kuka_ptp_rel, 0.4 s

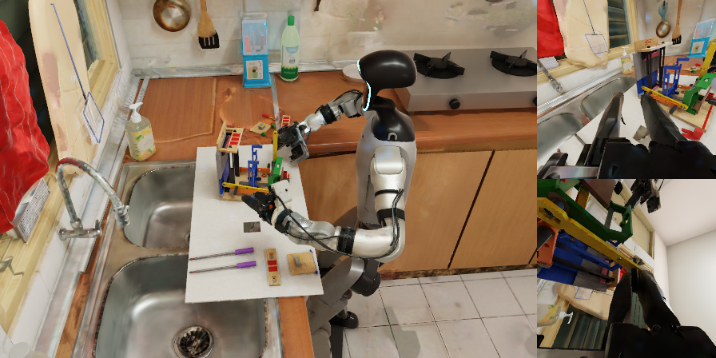R joints -38 -66 61 10 -63 -5 -66, 302 -88 131, 33 87 36, -69 -4 72, 8. L joints 5 60 1 -11 -51 -3 -30, 323 186 141, 78 -62 -5, -62 -77 -18, 23. Camera 143 1033 919, 12 -76 -64, -99 -16 0

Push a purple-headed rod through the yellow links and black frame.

R: PTP_REL {A1 0.00, A2 0.44, A3 0.13, A4 -0.52, A5 -0.13, A6 0.56, A7 0.73}
R: GRIP(0.0)
L: GRIP(23.2)
